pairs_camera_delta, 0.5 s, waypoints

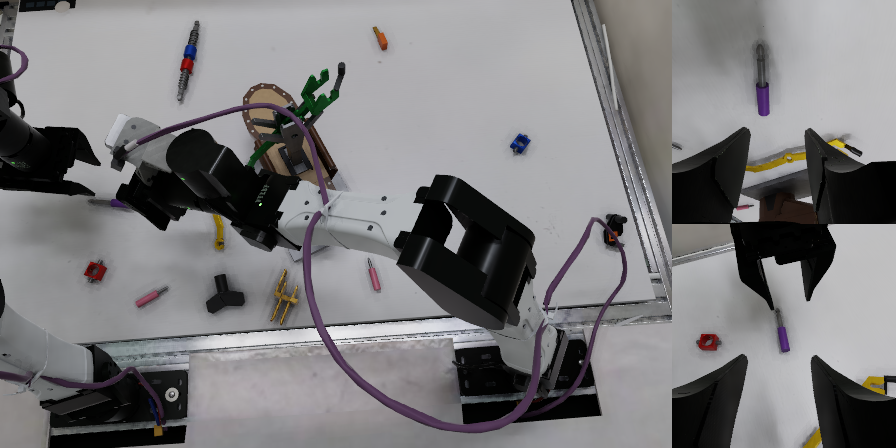R -282 -55 717, -92 -19 34, 30 -90 32, 54. L -394 -74 793, -3 26 97, 7 -96 26, 47. Camera 804, -1 -33 -94

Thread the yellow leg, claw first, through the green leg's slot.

R: position x=+0 y=+0 z=+0 rotation rx=+0.3 ry=-0.5 rz=-0.1 grip=+1 | L: position x=+14 y=+22 z=+17 rotation rx=-4.3 ry=+1.9 rz=-1.6 grip=+1
